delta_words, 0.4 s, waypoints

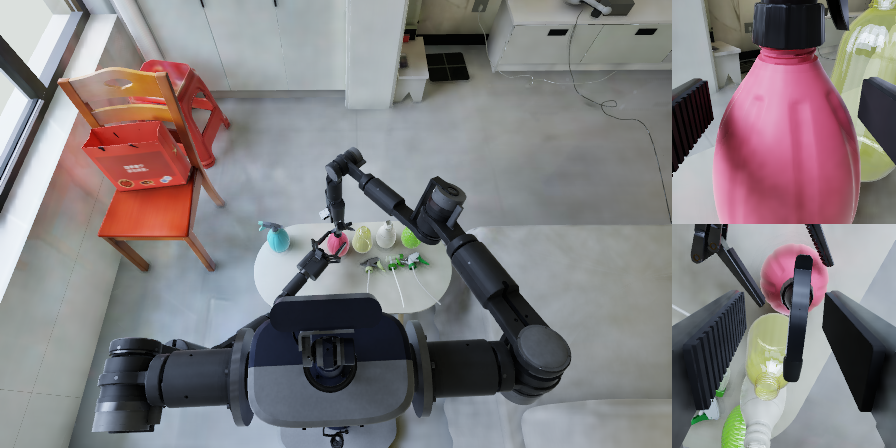R -18 1262 643, 1 100 -1, -39 1 92, 42. L -16 1390 654, 60 11 79, 80 -2 -60, 73. Camera 1497, -1 89 46, 100 1 0

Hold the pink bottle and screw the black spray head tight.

R right 0 open 2 L right 7 down 10 away 9 tipaway 0 open 2
